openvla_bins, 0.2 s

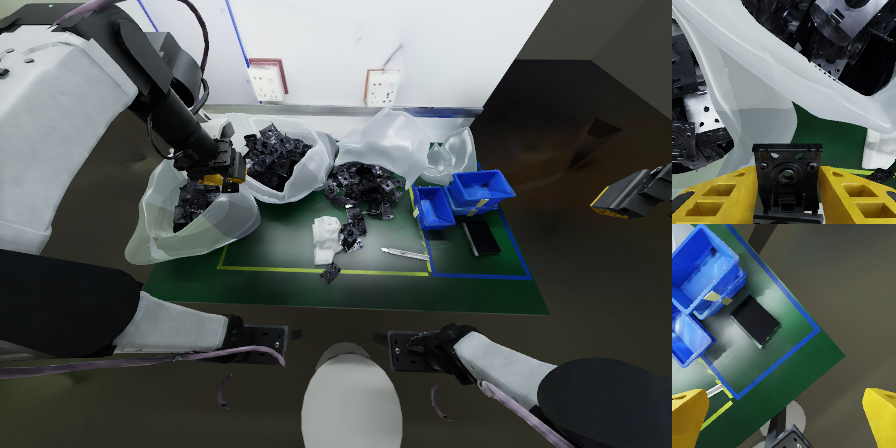R 440 4 261, 30 11 95, 75 59 -31, 94. L -238 -100 417, 0 33 94, 100 -8 3, 36. Camera 536, -1 -48 -88

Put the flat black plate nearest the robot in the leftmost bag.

128 128 128 128 128 128 255 105 126 129 130 124 125 82
